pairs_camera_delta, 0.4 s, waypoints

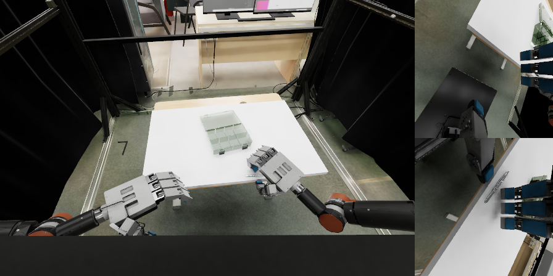R 212 161 767, -2 37 93, 10 92 -37, 30, tips -99 -65 136, -97 -107 133, -71 -124 130, -45 -139 126. L -149 259 572, 8 67 74, 48 -68 56, 115, tips -103 43 145, -140 179 140, -110 195 139, -80 208 137. Base. Head 0 50. Camera 701, -1 -64 -77

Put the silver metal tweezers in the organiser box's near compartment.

R: position x=-4 y=+0 z=-1 rotation rx=-0.1 ry=+0.0 rz=+0.0 grip=+3 thumb thumb_x=+0 thumb_y=+0 thumb_z=+0 index index_x=+0 index_y=+0 index_z=+0 middle middle_x=+0 middle_y=+0 middle_z=+0 ring ring_x=+0 ring_y=+0 ring_z=+0 | L: position x=+0 y=+0 z=+0 grip=+2 thumb thumb_x=+0 thumb_y=+0 thumb_z=+0 index index_x=+1 index_y=-1 index_z=+0 middle middle_x=+0 middle_y=+0 middle_z=+0 ring ring_x=+0 ring_y=+0 ring_z=+0 | base forward=+0 left=+0 turn_left=+0.0 | head pan=+0.0 tilt=-0.1
